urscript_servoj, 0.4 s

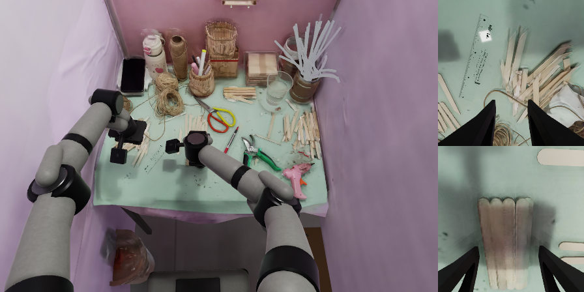R joints -42 8 -58 -68 -30 48 -69, 508 -39 15, -1 -1 -100, 100 -6 -1, 59. L joints -64 11 -60 -34 -105 -67 -2, 539 170 104, 8 -3 -100, 21 98 -1, 31. Camera 68 -62 994, 45 -4 -89, -4 -100 2
servoj([-0.7355, 0.1384, -1.0137, -1.1823, -0.5253, 0.8369, -1.2126]) # right
rq_move(89) # right
servoj([-1.1255, 0.1882, -1.0385, -0.5963, -1.8291, -1.1672, -0.0284]) # left
rq_move(168) # left

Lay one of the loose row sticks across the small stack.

servoj([-0.7454, 0.1441, -1.0187, -1.1966, -0.5225, 0.8452, -1.2220]) # right
rq_move(87) # right
rq_move(169) # left
